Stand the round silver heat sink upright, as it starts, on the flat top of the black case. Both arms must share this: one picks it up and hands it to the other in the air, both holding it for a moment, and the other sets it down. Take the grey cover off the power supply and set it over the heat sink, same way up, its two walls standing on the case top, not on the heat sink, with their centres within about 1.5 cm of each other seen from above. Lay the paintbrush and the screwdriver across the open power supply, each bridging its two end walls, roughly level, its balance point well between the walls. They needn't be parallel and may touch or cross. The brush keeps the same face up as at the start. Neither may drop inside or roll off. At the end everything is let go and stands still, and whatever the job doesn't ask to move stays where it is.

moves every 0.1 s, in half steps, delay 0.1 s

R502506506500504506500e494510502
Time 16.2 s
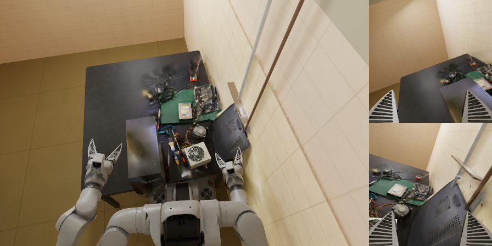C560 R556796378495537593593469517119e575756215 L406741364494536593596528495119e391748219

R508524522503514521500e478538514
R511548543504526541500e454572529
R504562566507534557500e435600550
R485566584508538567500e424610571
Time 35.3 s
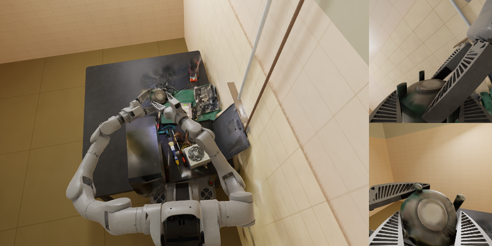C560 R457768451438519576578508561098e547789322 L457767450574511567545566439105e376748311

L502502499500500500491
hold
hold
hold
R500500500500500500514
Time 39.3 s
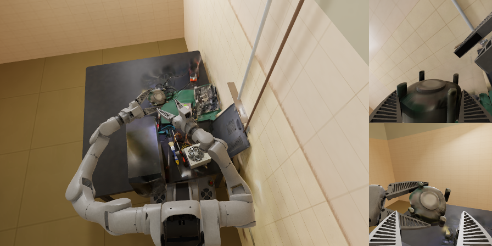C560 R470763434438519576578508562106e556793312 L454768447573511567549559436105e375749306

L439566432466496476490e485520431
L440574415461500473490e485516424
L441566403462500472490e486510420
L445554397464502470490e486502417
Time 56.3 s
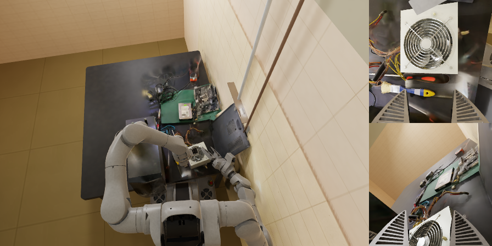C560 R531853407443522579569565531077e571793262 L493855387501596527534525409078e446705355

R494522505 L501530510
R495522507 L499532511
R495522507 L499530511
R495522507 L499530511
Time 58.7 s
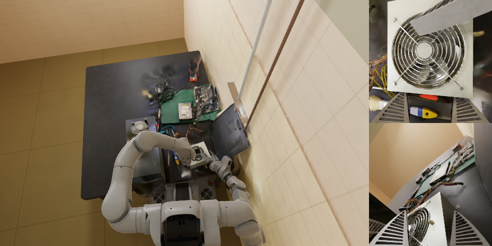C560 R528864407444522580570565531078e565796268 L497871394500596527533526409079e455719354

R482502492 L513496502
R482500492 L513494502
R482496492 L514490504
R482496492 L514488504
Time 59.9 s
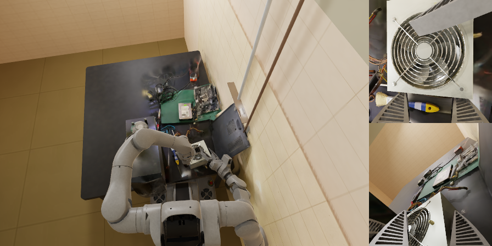C560 R527858407444522580570564531079e567795264 L496865394499596527534526409079e454713355

R488476492 L517468504
R486478493 L518468506
R485478492 L515468505
R485474492 L517466504e486482502
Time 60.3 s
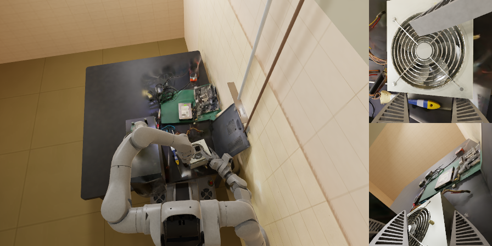C560 R527853407444522580570564531079e569794262 L496860394499596527534526409079e452710355

R486474493 L517466504
R485476492 L517466504
R485472492 L517464504
R487470490 L517462504
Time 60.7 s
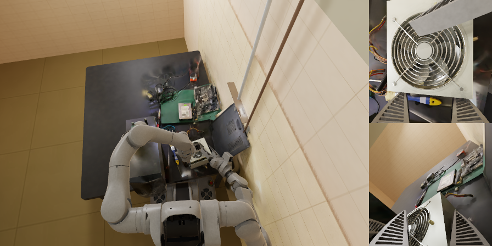C560 R527848407445522580570564531079e570793260 L496854394499596527534526409079e450706355

R485472492 L515464505
R485472492 L515464505
R486472493 L516462507
R486480493 L516472507
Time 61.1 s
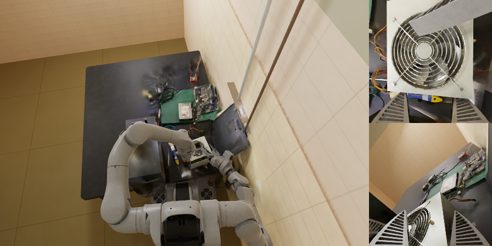C560 R527842408445522580570564531079e572792258 L497849394499596527534526409079e449702354

R485480495 L515472508
R483478496 L515468508
R485472497 L515464511
R485482497 L515472508
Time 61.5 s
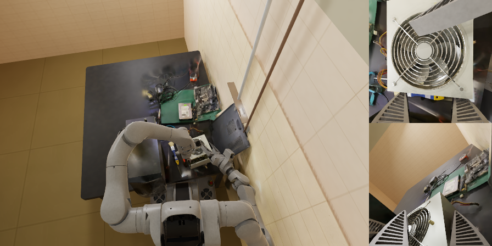C560 R527837408445522580570564531079e573791258 L496844395499596527534526409079e448699354

R485482497 L515472511
R484478500 L515468514
R485474505 L516464515
R484480503 L516470515
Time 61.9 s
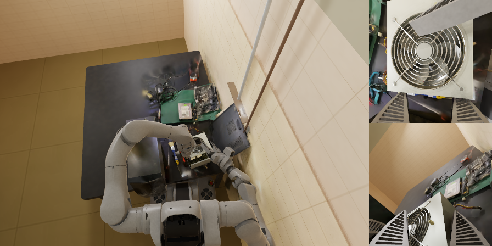C560 R527833410445522580570564531079e574791258 L496839396499596527533526409079e448696353

R486488499 L516482513
R486496496 L518490508
R486498496 L516492507
R485498495 L516492507
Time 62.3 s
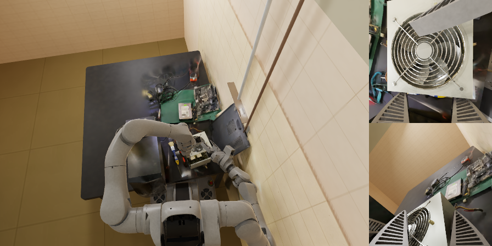C560 R527831410445522580570564531079e574791258 L496838397499596527533525409079e448694353

R485498495 L516492507
R486498496 L516492507
R485498495 L516492507
R485498495 L516492507
R485498495 L516492507
R485498495 L516492507
R485498495 L516492507
R485500495 L516492507
R485500495 L516492507
R483494496 L515486508
R482488497 L512482511
R477480498 L509472513
R476474500 L507466515502502496500
R480482499 L509474513
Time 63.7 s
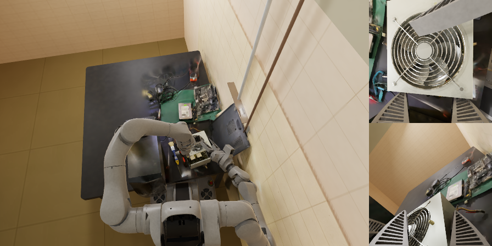C560 R526828411445522580570564531079e575791258 L495835397499597526533525409079e446692352

R480482499 L509474513
R477476498 L507470515503504497500
R477474498500498503500 L507466518
R476472500 L506466516
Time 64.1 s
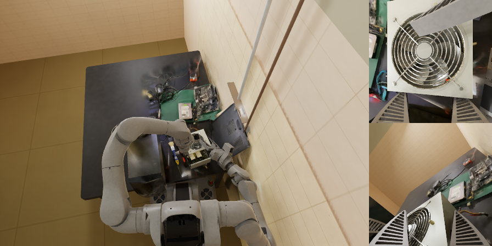C560 R525824412445522580570564530079e575791259 L494831398500596526532525409079e444689351

R476472500 L504466517
R476470500501496504500 L504464517502504496500
R476472500 L504466517503504497500
R476472500 L504466517
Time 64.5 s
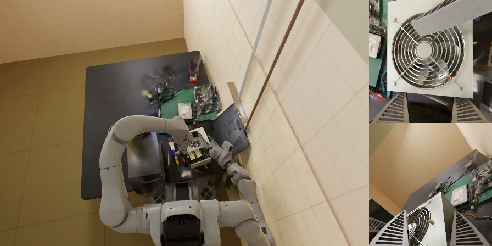C560 R523820413445521581570565531079e575791259 L492826400500597526531525408079e442685350

R476470500 L504466517
R474468501 L503464519503504497500
R473466499 L500464518503504497500
R477476498 L506474513
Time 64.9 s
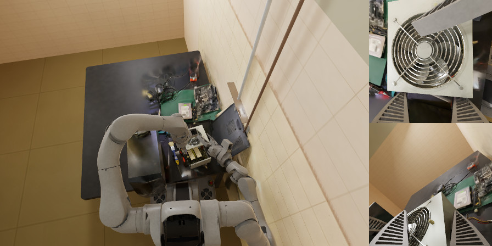C560 R521815414445522581570565531079e575792260 L490821401500597526530525408079e440682349

R477476498 L507474515
R476472500503496503500 L504470517503504497500
R473466499 L502464517503504497500
R475470498 L503466516
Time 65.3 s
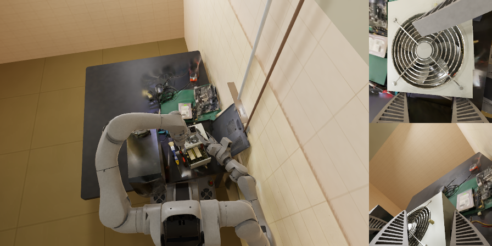C560 R520810415445520581570564531079e575792261 L488817403501597526529525408079e438679348

R475470498 L503466516
R474468501 L503466516503504497500
R473466499 L502464517503504497500
R473466499 L503464516
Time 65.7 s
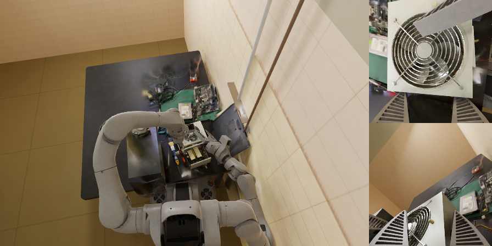C560 R518806416445520581570564531079e574793263 L486812404501597526528525407079e436676346

R477476498 L506474513
R477476498 L506474513
R476472497501496504500 L505470515503504497500
R475466498 L502464517503504497500
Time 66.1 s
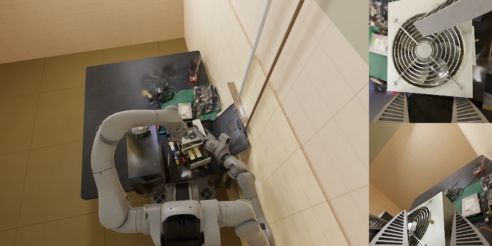C560 R517801417445520581570565532079e574793265 L485807405501597526527525407079e435674344

R475468498 L503468516
R473468499 L503468516503504497500
R472466498 L500466516503504497500
R470466496 L499464514
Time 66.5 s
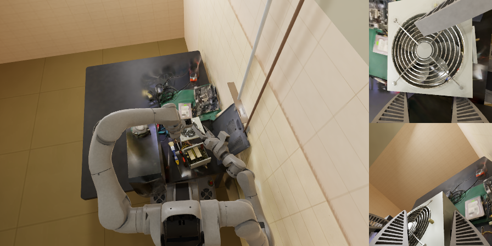C560 R515797418445520581569565531079e573794267 L483803407502597526526525407079e433671343

R472468498 L502468514
R472468498503496503500 L500468516503504497500
R470468496 L499466514503504497500
R468468496 L496466511e496476483
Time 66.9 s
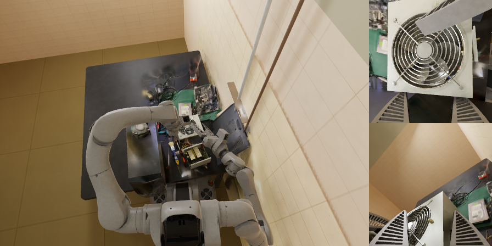C560 R513791418445518582569565532079e573795269 L481797408503596526525525406079e431668340

R465470496 L495468512502504499500e497476481
R472478495 L502476514
R472478495 L502478511
R469474495501496504500 L498474510503504497500
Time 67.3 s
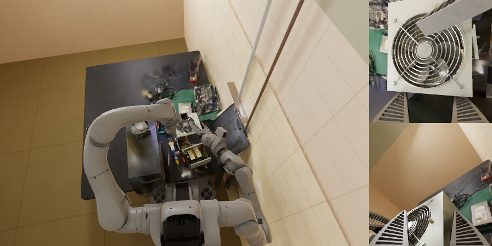C560 R511788419445519581569565532079e572795272 L478793409502597526524525406079e430665338

R465468496 L495470512
R466472495 L496474511
R465472493 L495474510
R462472493 L492474509502504496500
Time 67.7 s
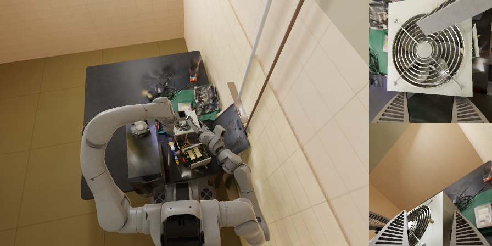C560 R508783420445518582569565532079e570796274 L475789410503596526523525406079e427663336

R462470493501496502500 L491472511502506496500
R462470493 L491472511
R469478492 L499480508
R468480493 L498482507
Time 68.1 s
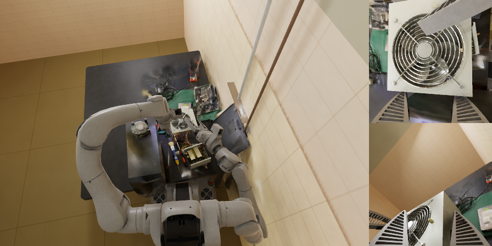C560 R504779420446517582569565532079e568797276 L472785411504596526522525406079e424661333

R461478491501494504500 L491480508
R458472491503494503500 L488474508
R464474492503494503500 L492476507
R461476491501494502500 L491478508
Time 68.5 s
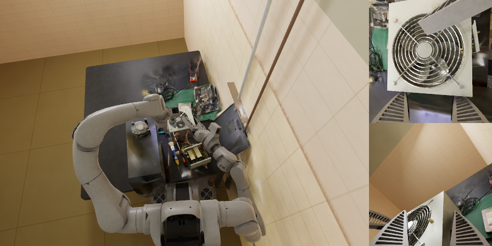C560 R501776420445516582568565533079e566797279 L468782411504596526522525406079e422660331

R458478491500494503500 L487478506
R457474490501494504500 L487476506
R461476489503494503500 L490478506
R460478490501494502500 L490480506
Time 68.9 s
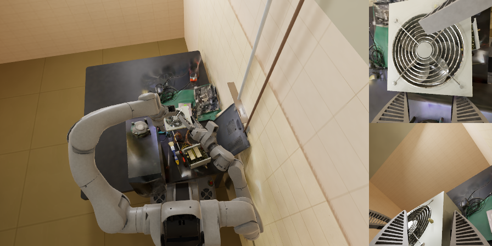C560 R496773420444516581568566534079e564798281 L463779411504597526522524405079e419658329

R457478490501492502500 L487480506
R456478488501492502500 L485480505
R456480488501494502500 L485480505
R454480487501494502500 L484480503
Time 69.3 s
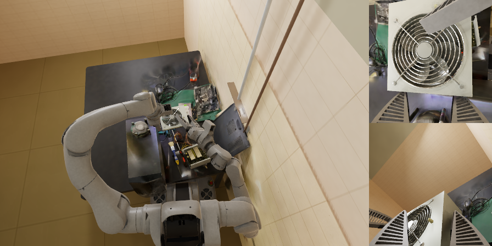C560 R491770420443516581567566535079e562798284 L458776411504597526522524405079e416657326

R454480487503492503500 L484482503
R454480487503492503500 L484482503
R458482488501494502500 L488484505
R460484487501494502500 L490484503
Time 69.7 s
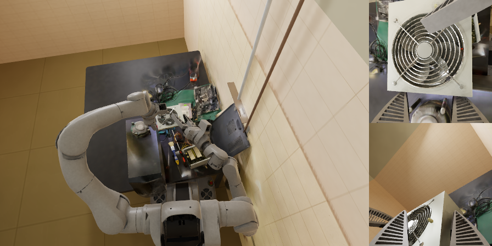C560 R486768419442515580566566536079e560798286 L453774410504597526522524406079e413656323

R456484485501494502500 L486484502
R453484485501494502500 L483486502
R456482485503494503500 L484484503
R456482485503492503500 L484484503
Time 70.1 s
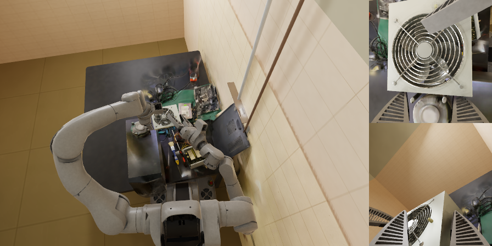C560 R480766418441514580566565537079e557799287 L448772410504597526522524406079e410656320

R454484484501492504500 L483486502
R453486485500494503500 L483486502
R457488487501494502500 L489486502
R459486486501494502500 L490484503
